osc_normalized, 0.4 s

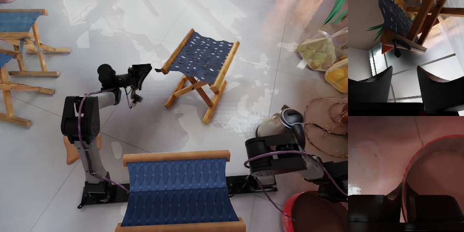R -91 -591 72, -52 -65 -56, -79 61 2, 6. L 475 100 267, 9 -99 4, 57 2 -82, 51. Camera -141 16 850, 52 -2 -85, -6 -100 -2

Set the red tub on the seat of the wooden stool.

[0.291, -0.121, 0.035, 0.022, -0.041, 0.286, 1.00, 0.000, 0.000, 0.000, 0.000, 0.000, 0.000, -0.19]
